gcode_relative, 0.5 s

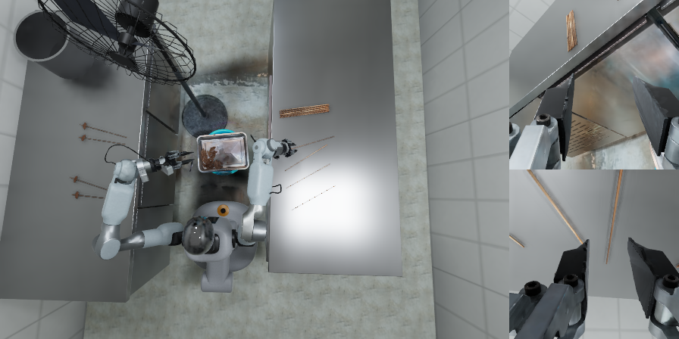R 503 -468 891, 20 -62 -76, 95 31 0, 26. L 421 68 997, 32 -90 -31, -70 0 -72, 39. Camera 238 -254 2109, 11 1 -99, 3 -100 0

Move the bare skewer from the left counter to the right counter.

T1 G91 G1 X-2.9 Y6.4 Z4.4 A-0.4 B-0.4 C-0.1 S26.8
T2 G91 G1 X0.0 Y0.0 Z0.0 A0.0 B0.0 C0.0 S39.6
